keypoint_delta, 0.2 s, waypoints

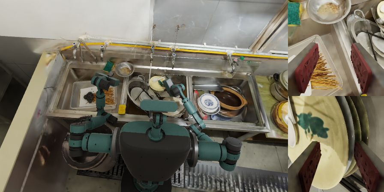R 198 1291 753, -33 83 46, 49 56 -66, 33. L -208 1064 694, 24 79 56, 92 1 -40, 32. Camera 1464, 1 89 46, 100 -2 0

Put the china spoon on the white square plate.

R503501497497494503491492511 L499501500495501502503501497
